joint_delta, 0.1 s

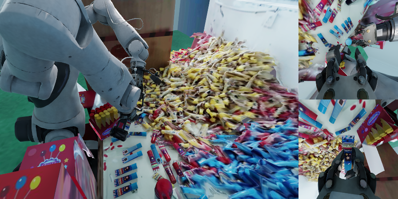R joints 68 -54 -90 -132 -159 10 -12, 285 -196 204, 9 40 -91, -77 61 19, 21. L joints -27 -80 35 -87 -67 -11 -38, 334 -129 276, -28 -67 -69, -54 -48 69, 41. Camera 213 -747 735, 24 76 -60, 95 -30 0

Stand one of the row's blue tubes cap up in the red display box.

R500500500500500500500489 L510480499515499504499504
